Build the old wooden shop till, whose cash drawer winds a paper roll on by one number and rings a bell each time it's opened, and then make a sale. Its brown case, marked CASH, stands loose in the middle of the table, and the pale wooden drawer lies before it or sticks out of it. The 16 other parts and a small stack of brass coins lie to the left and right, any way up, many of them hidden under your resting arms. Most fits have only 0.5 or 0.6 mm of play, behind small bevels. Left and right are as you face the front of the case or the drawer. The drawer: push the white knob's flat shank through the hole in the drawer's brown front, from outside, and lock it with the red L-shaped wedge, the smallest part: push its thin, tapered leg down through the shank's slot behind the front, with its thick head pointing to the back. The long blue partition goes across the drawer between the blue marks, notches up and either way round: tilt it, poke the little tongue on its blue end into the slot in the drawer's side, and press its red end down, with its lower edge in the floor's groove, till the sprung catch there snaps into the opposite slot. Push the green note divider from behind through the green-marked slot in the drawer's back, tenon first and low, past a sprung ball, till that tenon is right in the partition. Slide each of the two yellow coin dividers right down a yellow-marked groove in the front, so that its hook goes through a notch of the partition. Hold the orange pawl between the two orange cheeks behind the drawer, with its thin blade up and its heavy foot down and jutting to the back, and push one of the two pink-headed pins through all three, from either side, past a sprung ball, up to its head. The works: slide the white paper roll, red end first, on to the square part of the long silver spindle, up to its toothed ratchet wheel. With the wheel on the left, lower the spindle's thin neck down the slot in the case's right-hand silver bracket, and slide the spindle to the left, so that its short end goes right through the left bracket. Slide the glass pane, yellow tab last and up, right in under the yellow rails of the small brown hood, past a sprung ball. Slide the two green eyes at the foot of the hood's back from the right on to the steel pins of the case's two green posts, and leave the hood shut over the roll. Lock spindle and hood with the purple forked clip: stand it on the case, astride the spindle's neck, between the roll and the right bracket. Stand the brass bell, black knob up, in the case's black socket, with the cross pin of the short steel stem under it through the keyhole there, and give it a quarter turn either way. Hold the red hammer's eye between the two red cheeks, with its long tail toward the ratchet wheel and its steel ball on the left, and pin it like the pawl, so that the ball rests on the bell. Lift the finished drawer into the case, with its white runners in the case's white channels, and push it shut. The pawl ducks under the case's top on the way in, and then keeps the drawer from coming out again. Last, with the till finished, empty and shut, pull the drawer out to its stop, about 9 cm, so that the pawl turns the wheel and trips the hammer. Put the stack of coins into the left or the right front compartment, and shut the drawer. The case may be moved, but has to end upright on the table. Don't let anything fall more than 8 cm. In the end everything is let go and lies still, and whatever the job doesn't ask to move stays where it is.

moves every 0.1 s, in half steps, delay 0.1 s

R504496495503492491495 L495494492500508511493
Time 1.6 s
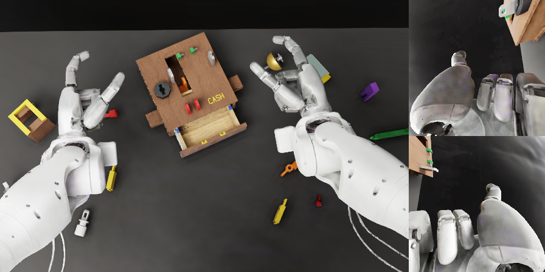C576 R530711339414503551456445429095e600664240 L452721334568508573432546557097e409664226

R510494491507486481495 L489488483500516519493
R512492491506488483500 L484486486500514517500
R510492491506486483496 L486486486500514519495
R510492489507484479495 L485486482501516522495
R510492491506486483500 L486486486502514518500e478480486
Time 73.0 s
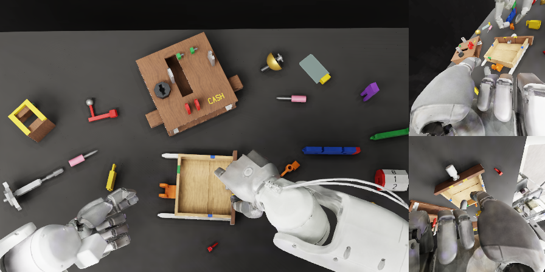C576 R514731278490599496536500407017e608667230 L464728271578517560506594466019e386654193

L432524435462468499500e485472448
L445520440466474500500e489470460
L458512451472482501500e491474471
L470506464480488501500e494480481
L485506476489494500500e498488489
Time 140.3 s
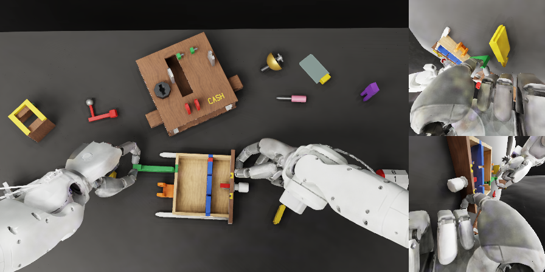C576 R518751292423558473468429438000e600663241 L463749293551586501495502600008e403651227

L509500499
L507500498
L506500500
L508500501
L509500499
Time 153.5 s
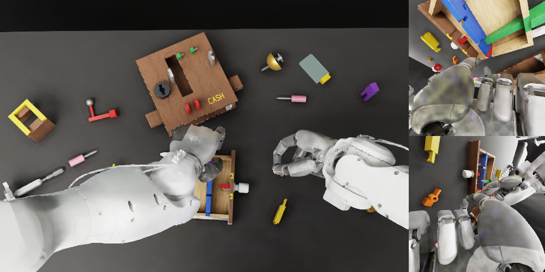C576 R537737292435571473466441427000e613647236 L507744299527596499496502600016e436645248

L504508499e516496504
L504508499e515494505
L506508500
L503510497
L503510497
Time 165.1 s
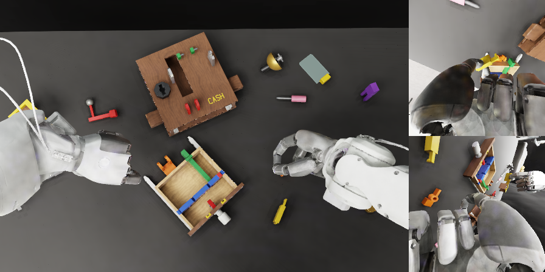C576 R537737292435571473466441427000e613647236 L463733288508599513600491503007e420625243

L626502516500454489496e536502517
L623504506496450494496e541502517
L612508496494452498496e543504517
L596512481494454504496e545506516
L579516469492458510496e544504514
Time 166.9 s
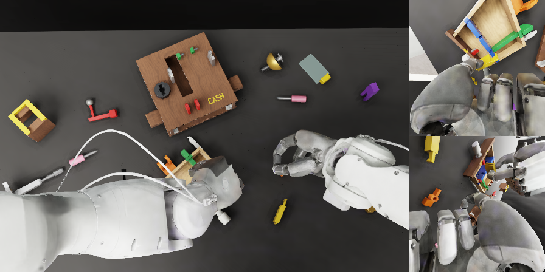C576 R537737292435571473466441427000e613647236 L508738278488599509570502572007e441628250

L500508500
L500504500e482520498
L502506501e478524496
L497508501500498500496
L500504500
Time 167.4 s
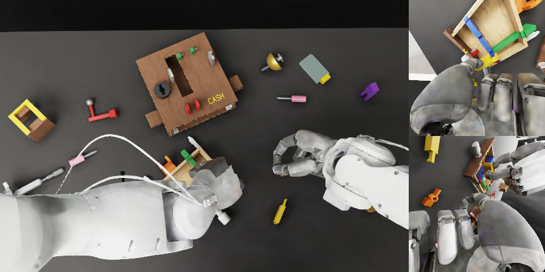C576 R537737292435571473466441427000e613647236 L508740278488599509569502572007e439632250

L499504502
L499506502
L500506500e490516498
L500508500e486518497
L497508501
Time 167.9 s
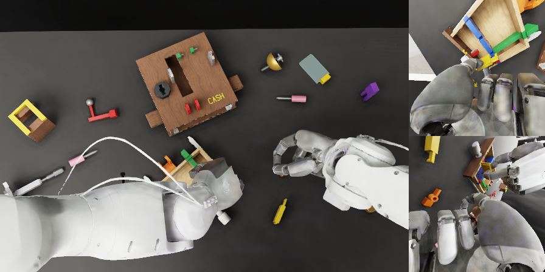C576 R537737292435571473466441427000e613647236 L508741278488599509569501573007e438634250

L498506499
L500506500
L500508500
L500508500
L500506500e491514497
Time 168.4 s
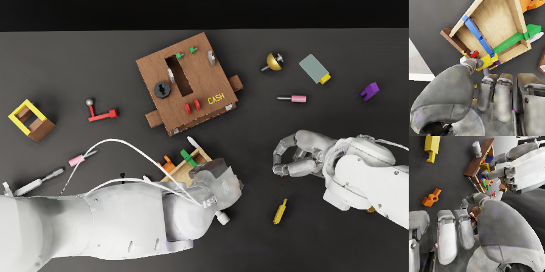C576 R537737292435571473466441427000e613647236 L508743278488599509569502573007e437636250

L500506500e489516496
L498508499
L498510499
L500500500
L500500500
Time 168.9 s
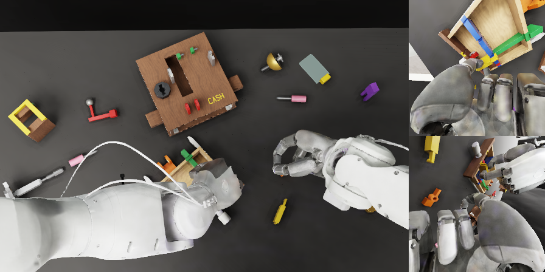C576 R537737292435571473466441427000e613647236 L508744278488599509569501573007e436638249

hold
hold
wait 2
L500500500503498499496
L500498500
L499498497503498499496
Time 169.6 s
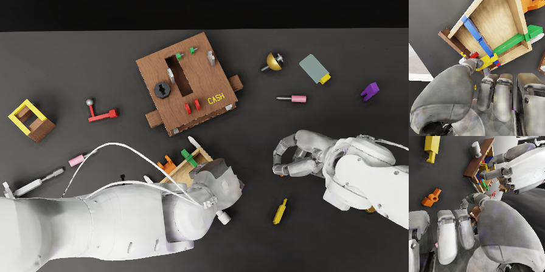C576 R537737292435571473466441427000e613647236 L508744278489599510568501573007e436638249

L498496499505496498496
L499496502505496498496
L500496500505496498496
L500496500505496498496e485512495
L498498499505496498496e483514494
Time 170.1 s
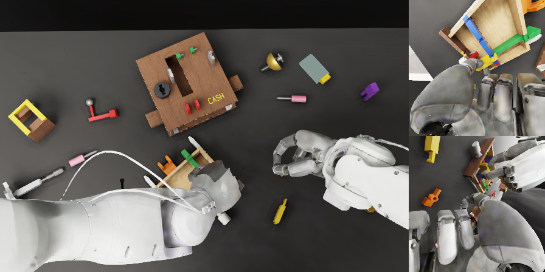C576 R537737292435571473466441427000e613647236 L508744278490599513566497575007e435639249

hold
hold
hold
hold
L502502501
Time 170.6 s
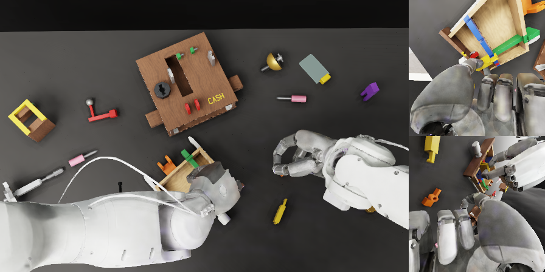C576 R537737292435571473466441427000e613647236 L508744278490599514565496576007e434640248

L500504500
L500506500503500499496
L500506500
L501506498
L500508500
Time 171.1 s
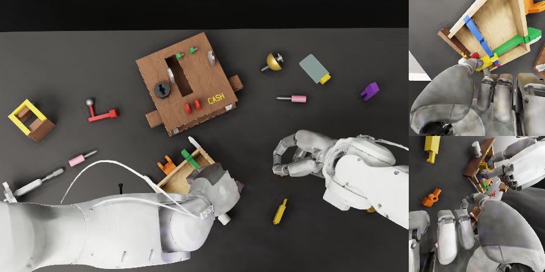C576 R537737292435571473466441427000e613647236 L508745277491598515565494576007e434641248

L500508500e491518495
L500506500e489520494
L498508499
L500508500
L500506500
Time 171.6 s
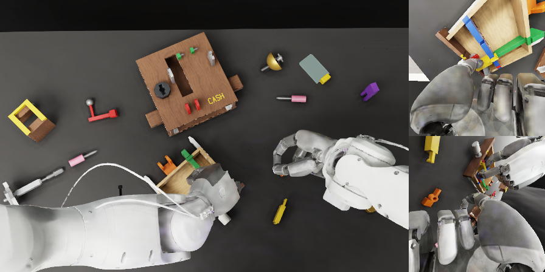C576 R537737292435571473466441427000e613647236 L508747278491598515565494576007e432644247

L501506498
Le493512495
Le493510495
hold
hold
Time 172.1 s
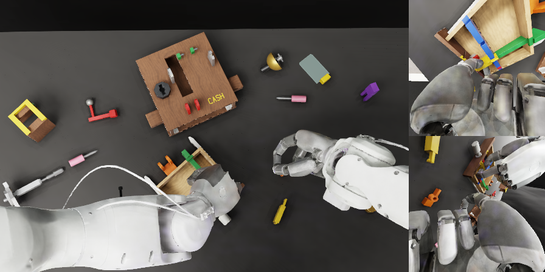C576 R537737292435571473466441427000e613647236 L508748277491598515565494576007e432646247

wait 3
L499500502502500501514
L499500502502500501513
L500500500500500500507
hold
hold
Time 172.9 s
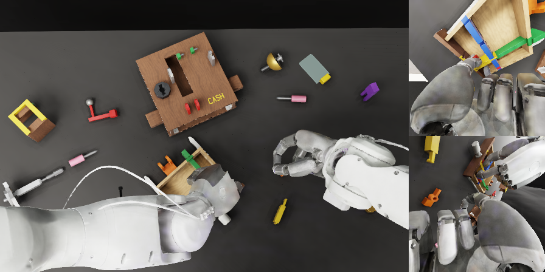C576 R537737292435571473466441427000e613647236 L508748278491598516565494576015e432646247

hold
L501484496
L502466494
L503458497
L503458497
L500476500
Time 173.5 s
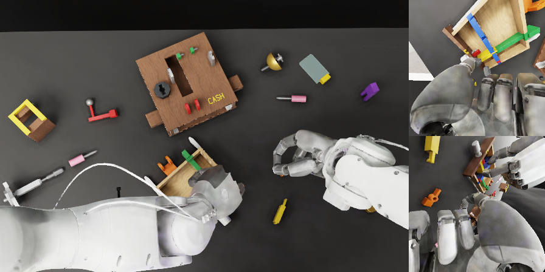C576 R537737292435571473466441427000e613647236 L509740276491598515565494575015e430642247

L499494502e491506497
Le493510495
hold
hold
hold
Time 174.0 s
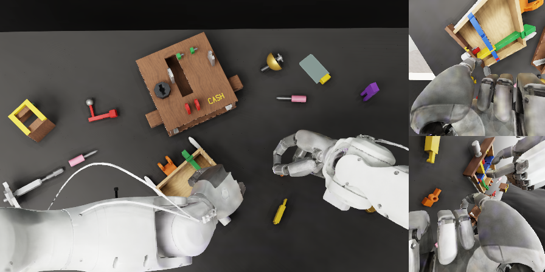C576 R537737292435571473466441427000e613647236 L509739276491598516565494576015e428642246

L491494490e484506492
L476484472e451514476
L470484472e446518472
L483492489e473508486
L496498501
hold
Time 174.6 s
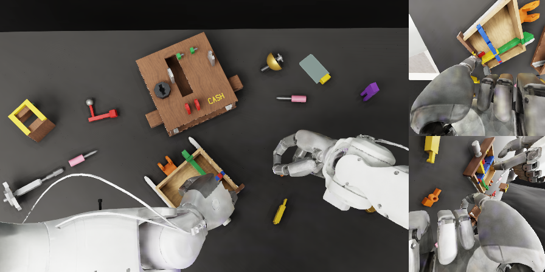C576 R537737292435571473466441427000e613647236 L504736271491598516565494576015e420644242

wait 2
R500500500501498498500e499498502
R499502497504494495500e499496504
R498506493509488493500e496496505
R496508492514482490500e495494507
R495508490517476487500e494490511
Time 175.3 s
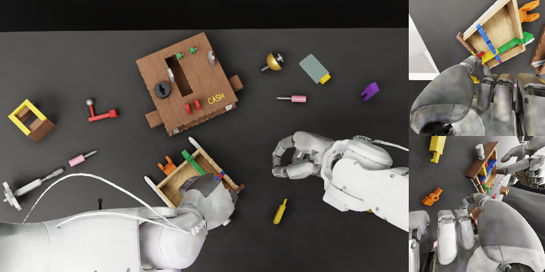C576 R536738291442576472470448420000e612646238 L504736271491598516565494576015e420644242

R496508488521470484500e493488512
R494506487523464483500e491486514
R493506485525460484500e490484516
R493506483528458482500e490482516
R496504482530454483500e490480516
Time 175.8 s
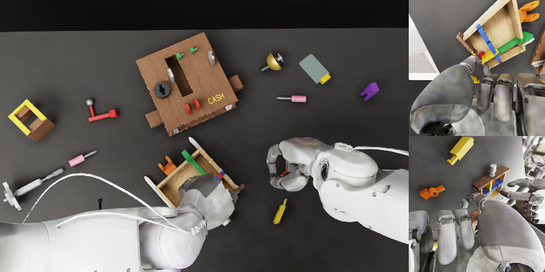C576 R535740287462589474491469405000e610643241 L504736272491598516565494576015e420644242

R497504480529452485500e490478516
R498504476529450485500e488478515
R499500474529448485500e488476515
R501500473527448484500e489474513
R504500472524448485500e489474513
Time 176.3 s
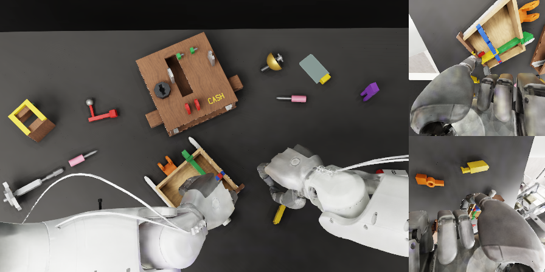C576 R534741280486598488535494406000e608637245 L504736272491598516565494576015e420644242

R505500470521450488500e490474511
R509500469519452488500e490474509
R513500469517454489500e491476507
R513500471514458490500e492476505
R514500473512462491500e492480505
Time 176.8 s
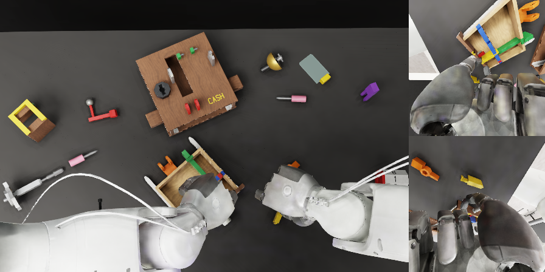C576 R536741271500600504573503432000e605630247 L504736272491598516565494576015e420644242

R514498478509468493500e494482504
R513498481508476495500e495484502
R509500486506482496500e497490503
R505500493503490497500e497494501
Re500498500
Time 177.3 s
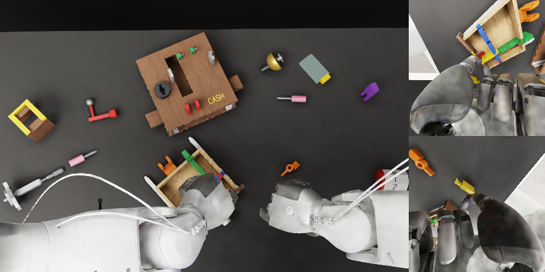C576 R539741266503599512587503451000e604626248 L504736272491598516565494576015e420644242

hold
hold
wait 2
R502500501500500500522
R502500501500500500522
R500500500500500500513
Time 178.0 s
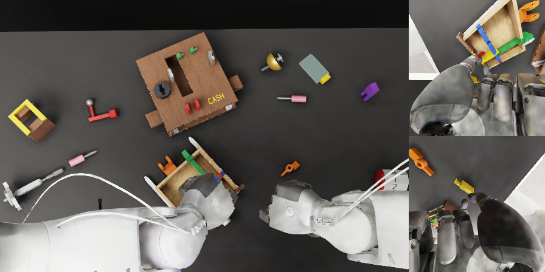C576 R540741266504599512588503452012e604626248 L504736272491598516565494576015e420644242

hold
hold
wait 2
R499512502
R501524503
R500518500
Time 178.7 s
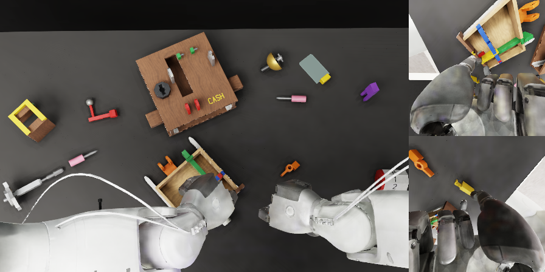C576 R540743266504599512588502452019e603627249 L504736272491598516565494576015e420644242

R500518500
R501524503
R499524502
R499522502e477510515
R499512502499498502479e483502511
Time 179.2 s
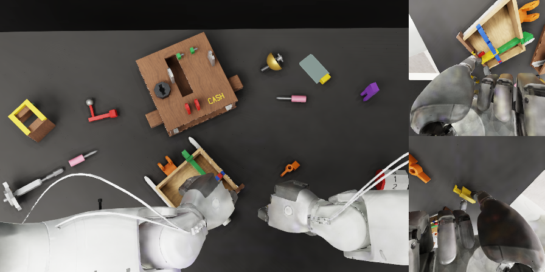C576 R540749267504599512588503452019e601631250 L504736272491598516565494576015e420644242

R498504499499498502479
hold
hold
hold
R500470500
R500440500
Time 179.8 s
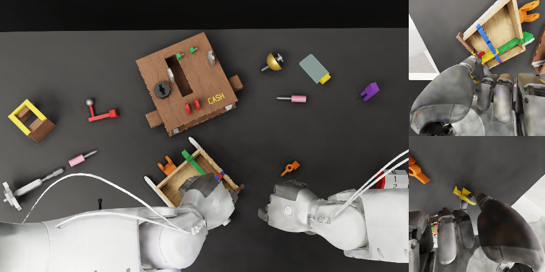C576 R540749267503599512588503453007e599630251 L504736272491598516565494576015e420644242

R501420504
R501412503
R501448504
R501488503
hold
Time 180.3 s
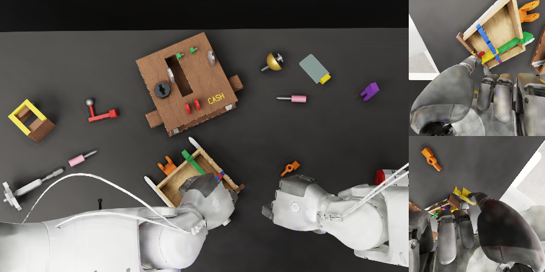C576 R540732267503599512588503453007e606618245 L504736272491598516565494576015e419644242

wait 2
R500470500 L484484514503502486500
R500440500 L469470527508502471500
R499460504 L467474526508500473500
R499490504 L477482517504500482500
L482482515504500484500
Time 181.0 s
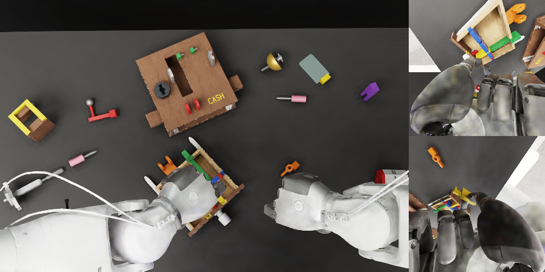C576 R540725267503599512588503453007e608614242 L499731276508598520564480574015e411642237

L484484514504500482500e468510471
L488488510504500489500e475512476
L486490510504500489500
L484486514504502484500
L480484514504500484500
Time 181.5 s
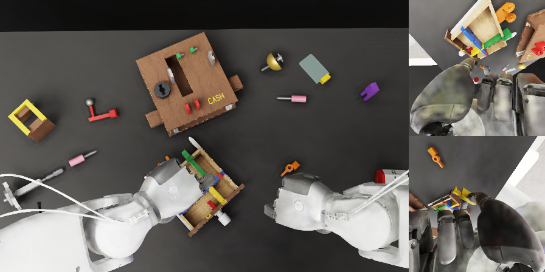C576 R540725267503599512588503453007e608614242 L495727279521595523561468573015e404643231

L482484515505500485500
L488490510504500489500
L488488510502500488500
L484484514504502484500
L482484515504500484500
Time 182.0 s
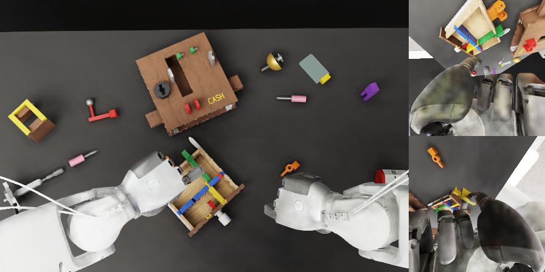C576 R540725267503599512588503453007e608614242 L491723283534590526556458571015e400643227

L482486515504500484500
L488490510504500489500
L488490509504500489500
L488486510503502486500
L488488510502502488500
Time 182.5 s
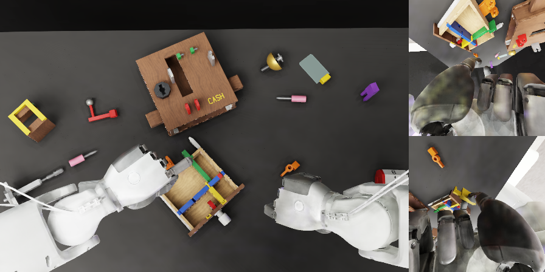C576 R540725267503599512588503453007e608614242 L487719286547583529550448569015e398644224

L488490510504500489500
L488490509502500490500
L491492507501500492500
L494494506503500492500
L494494504502500494500
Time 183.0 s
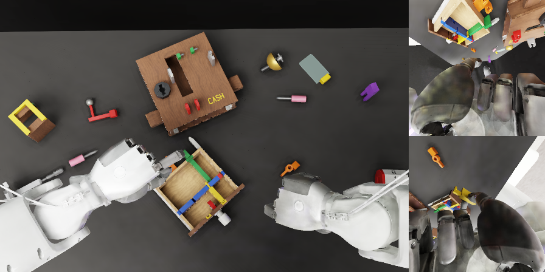C576 R540725267503599512588503453007e608614242 L485717289554579531546442568015e397645222

L494494506502500494500
L494494506503500492500
L494494504500500494500
L495496502499500496500
L495496502501500496500e495512490
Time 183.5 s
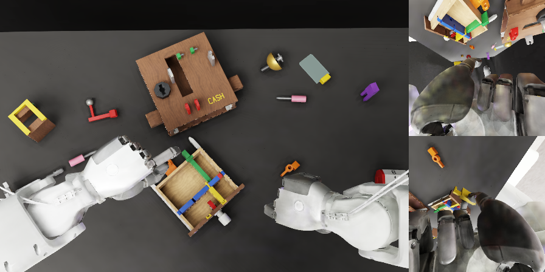C576 R540725267503599512588503453007e608614242 L483715290558575532542439567015e397646222

L494496504502500494500e496516488
L495498502
L497496503501500496500
L496496505501500496500
L495496502501500496500
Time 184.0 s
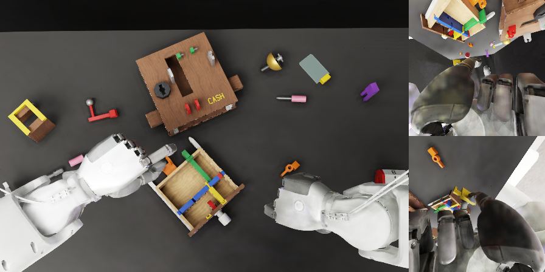C576 R540725267503599512588503453007e608614242 L482714291561572533540436566015e396648220

L497496503502502494500e498514489
L495496502e498516489
L494500500499500496500
L497496503
L499498502
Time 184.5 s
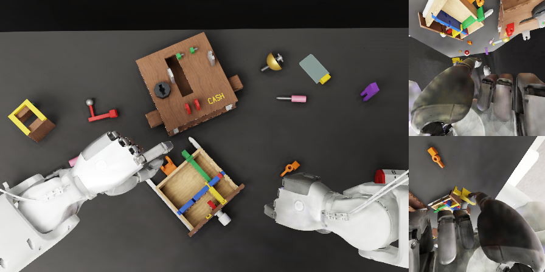C576 R540725267503599512588503453007e608614242 L480713292564569533538434565015e396650218

hold
Le498510493
Le498510493
L499504497
hold
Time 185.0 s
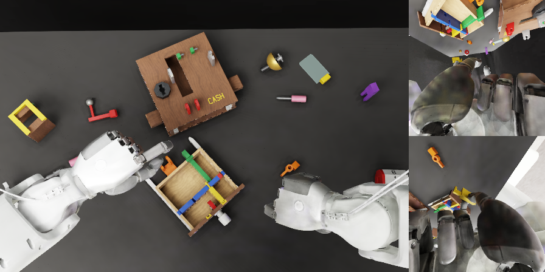C576 R540725267503599512588503453007e608614242 L480713292564569533538434565015e395651218

hold
hold
hold
hold
hold
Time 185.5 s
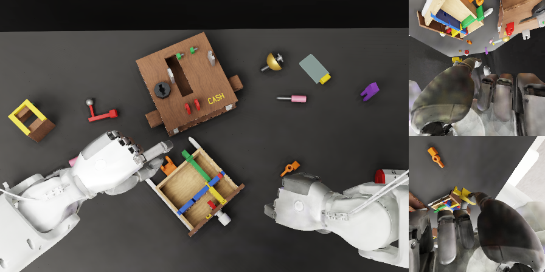C576 R540725267503599512588503453007e608614242 L480713292564569533537434565015e395651218

R499502502500496500496e494500504
R494510511501486498496e478498520
R482518521501472496496e454500539
R466524528501458496496e430502553
R450528527499446497496e410508561
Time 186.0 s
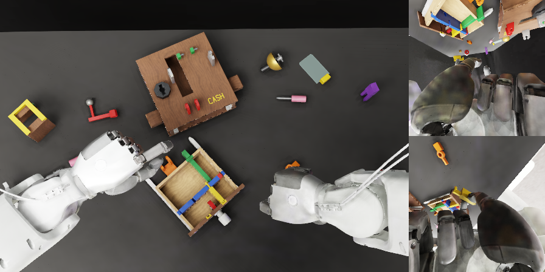C576 R537727270503599513594502466007e600614248 L480713292564569533538434565015e395651218

R432528522499436497496e395516560
R417528513498428499496e385524554
R406528502497426501496e380532544
R398526489497428501496e380536531
R401522479499434502496e390536518
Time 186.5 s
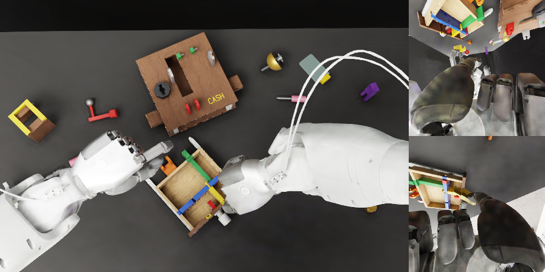C576 R516734274495599511596501528007e573620261 L480713292564569533538434565015e395651218

R413516475499444504496e408532507
R432510476499456504496e429526502
R459506483499474502496e458516500
R484504492500490500496e484506498
R496502499
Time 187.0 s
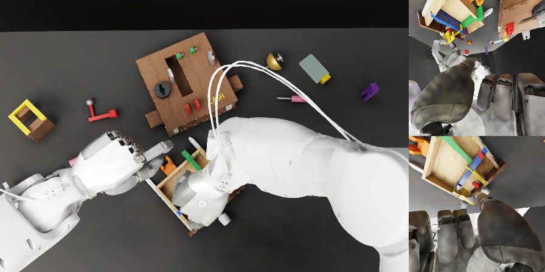C576 R499738270489599507578504562007e554626263 L480713292564569533538434565015e395651218

hold
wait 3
R501502498
R501506498
R500508500
R500508500501500498496
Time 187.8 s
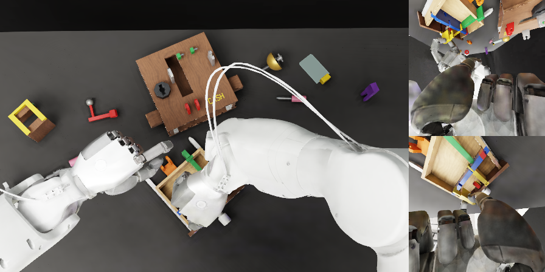C576 R499738269489599507578504563007e553627263 L480713292564569533538434565015e395651218

R500506500
R500506500
R500508500
R500506500
R503504499
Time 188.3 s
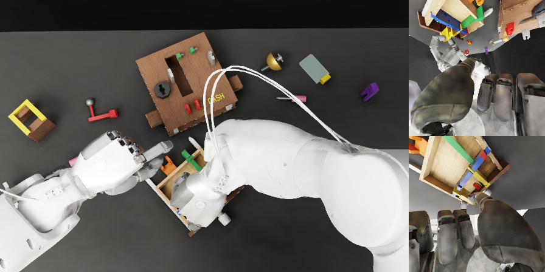C576 R499740269490599508578503563007e552628263 L480713292564569533538434565015e395651218

R502506501
R500508500
R500508500
R500508500
R500508500
